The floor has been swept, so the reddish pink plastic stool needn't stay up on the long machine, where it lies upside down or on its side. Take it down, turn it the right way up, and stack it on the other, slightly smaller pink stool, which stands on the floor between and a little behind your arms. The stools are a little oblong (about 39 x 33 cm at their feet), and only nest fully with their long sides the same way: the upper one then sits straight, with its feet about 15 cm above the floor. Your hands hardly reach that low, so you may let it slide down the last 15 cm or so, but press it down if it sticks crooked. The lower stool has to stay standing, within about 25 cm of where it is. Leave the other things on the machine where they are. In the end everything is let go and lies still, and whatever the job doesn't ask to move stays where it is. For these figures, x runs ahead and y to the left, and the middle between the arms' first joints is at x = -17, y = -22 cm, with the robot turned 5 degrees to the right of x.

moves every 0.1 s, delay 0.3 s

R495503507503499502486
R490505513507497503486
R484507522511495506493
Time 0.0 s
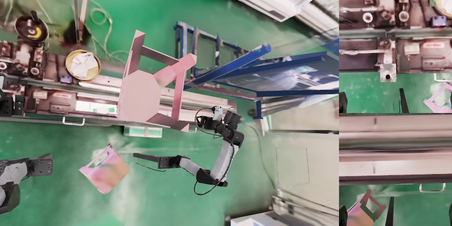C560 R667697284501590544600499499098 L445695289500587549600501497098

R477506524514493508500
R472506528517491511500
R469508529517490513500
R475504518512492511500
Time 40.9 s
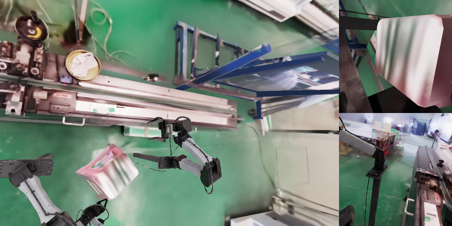C560 R588712263402501480481478596084 L552813151568565534453575453099

L475517549523500509500
L476517547522500508500
L477517547521500508500
L477517546521500508500
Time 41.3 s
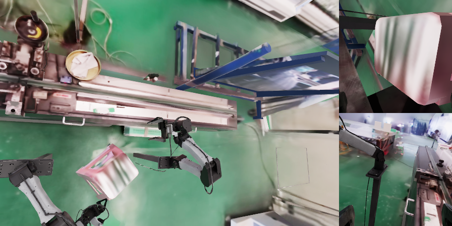C560 R588712263402501480481478596084 L551814152567566534451574454099

L477517547522500508500
L477516547522500508500
L477516547522500508500
L477516546521500508500
L477516546521500507500
L478516546521500507500
L478516547522500507500
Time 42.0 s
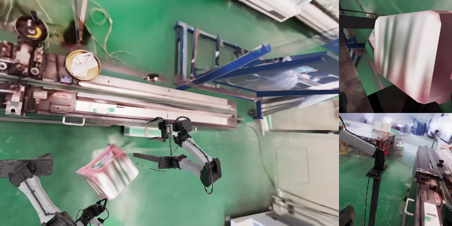C560 R588712263402501480481478596084 L551814152567566534451574454098

L478516547522500507500
L478516547521500507500
L477516546521500507500
L477516547522500508500
L477516547522500507500
L478516546521500507500
L478516546521500507500
L478516547521500507500
L477516546521500507500
L481524548519500510460
L484533549517500514460
L488545552514499518460
L491556553511499521460
L483554552514500519460
L472548552518502517472
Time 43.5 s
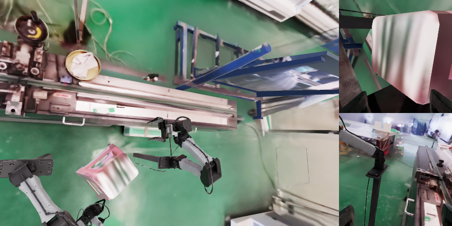C560 R588712263402501480481478596084 L553815153564570532448570451047

L470553552516502520488
L471549550516502518500
L470545552517501516500
L467540552519501514500
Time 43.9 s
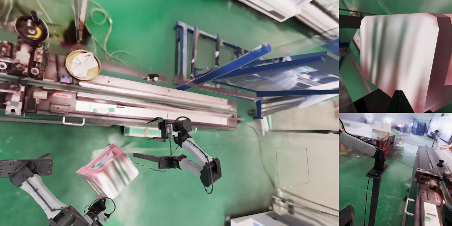C560 R588712263402501480481478596084 L557821154559576528444563446000

L470550553516501518500
L470549553516501517500
L468546555518501516500
L465540552519501514500
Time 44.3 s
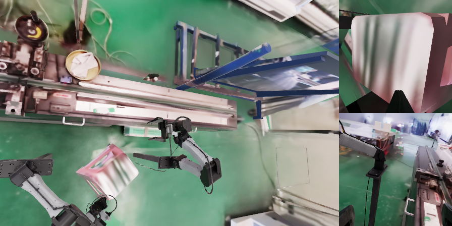C560 R588712263402501480481478596084 L559824154555580525441558444000

L465540549518502514500
L465539549519502514500
L464539550519501514500
L464537550520501513500
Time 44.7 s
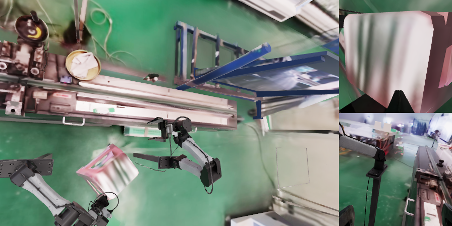C560 R588712263402501480481478596084 L560827156552582523439555443000

L463537551520501513500
L463537551520501513500
L463537552521501513500
L463537552521501513500
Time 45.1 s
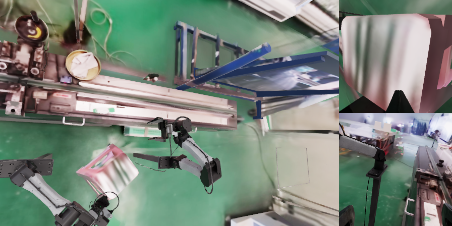C560 R588712263402501480481478596084 L561827155551583522438554442000

L463537552521501513500
L462537553521501513500
L462537553521501513500
L462537553521501513500
L462537553521501513500
L462537553521501513500
L500500500500500500500
L500500500500500500500
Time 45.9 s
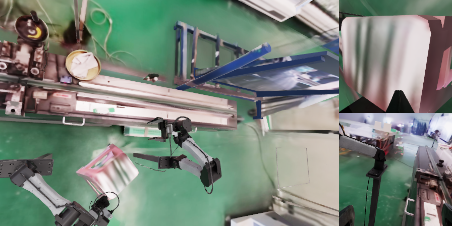C560 R588712263402501480481478596084 L560828156550583523437553443000

L506493492498500498500
L505493494
L505493494
L506475493
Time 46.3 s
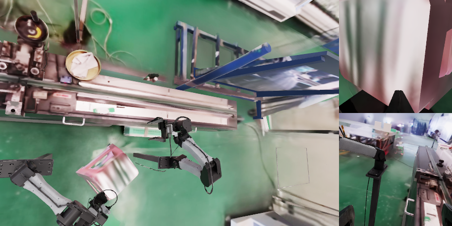C560 R588712263402501480481478596084 L557833161546584527435553446000

L507457493
L508436492499500496500
L510423490498500495500
L506421494498500495500
L501425498499500496500
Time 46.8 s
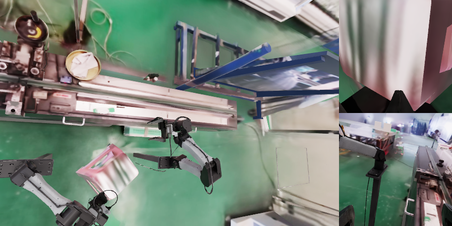C560 R588712263402501480481478596084 L557825161545585528434553447000

L496437502501500497500
L495447502501500497500
L495467502
L496482502
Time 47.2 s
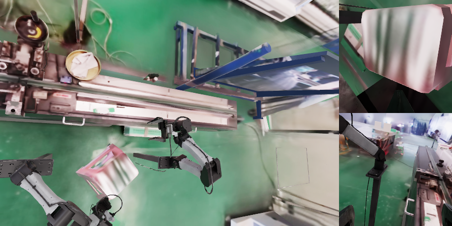C560 R588712263402501480481478596084 L559802159548584526436554446000

L495491503
L495494503
L495493503
L495493502
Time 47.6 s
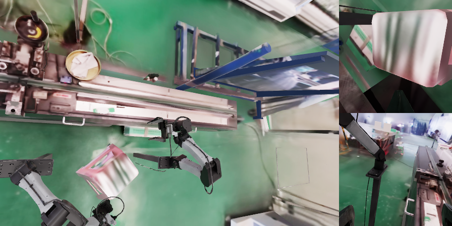C560 R588712263402501480481478596084 L559795159549583526436554445000

L495493502
L496493502
L496492502
L496492502
L496492502
L496493502
L496492502
L498492501
L499492501
L499492500
